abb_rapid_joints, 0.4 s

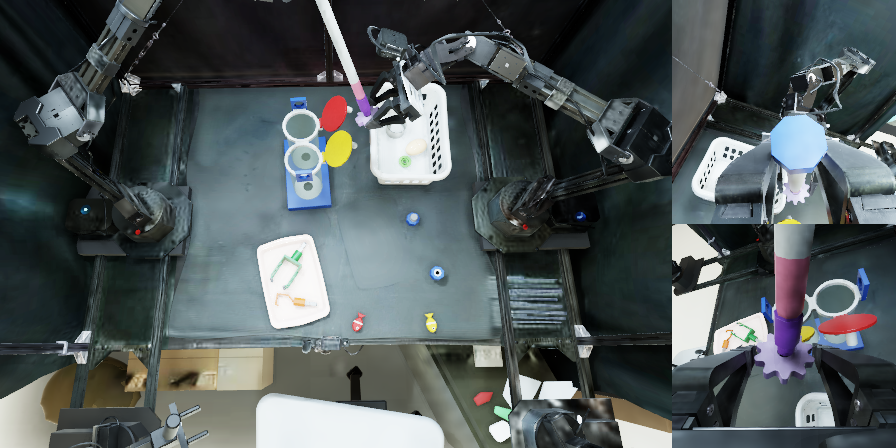R joints -38 -15 16 47 60 -42, 119 -80 322, -21 76 -61, 95 0 -32, 50. L joints 38 2 -32 -43 54 15, 208 3 547, 4 -97 -22, -93 -12 35, 14. Camera -320 -10 1021, 29 0 -96, -1 -100 0
T_ROB_R: MoveAbsJ [-38.1,-15.2,15.9,46.6,60.0,-41.6], vmax, fine, tool0;
T_ROB_R: g_MoveTo 50.0;
T_ROB_L: MoveAbsJ [38.0,2.1,-32.0,-43.0,53.7,15.5], vmax, fine, tool0;
T_ROB_L: g_MoveTo 14.0;

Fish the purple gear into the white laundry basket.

T_ROB_R: MoveAbsJ [-37.9,-13.8,16.1,47.0,60.0,-41.8], vmax, fine, tool0;
T_ROB_R: g_MoveTo 8.7;
T_ROB_L: MoveAbsJ [38.1,2.0,-32.2,-43.0,53.8,15.5], vmax, fine, tool0;
T_ROB_L: g_MoveTo 0.0;
